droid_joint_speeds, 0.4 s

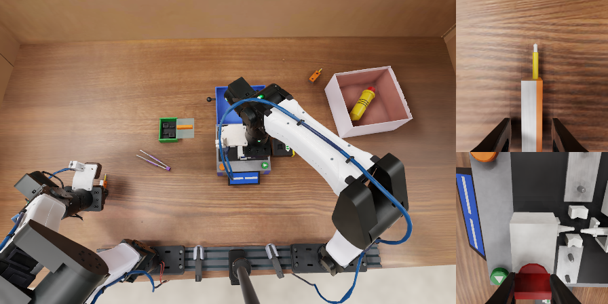R joints 35 110 89 -70 0 -56, 291 -44 111, -1 0 -100, 100 2 -1, 25. L joints 51 85 35 -28 16 54, 188 411 16, 33 -3 -94, -6 -100 1, 30. Camera 63 31 787, 31 -1 -95, -1 -100 0

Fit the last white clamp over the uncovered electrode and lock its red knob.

[0.00, 0.01, -0.07, 0.08, 0.00, 0.00, 0.86, 0.00, 0.00, 0.00, 0.00, 0.00, 0.00, 0.68]
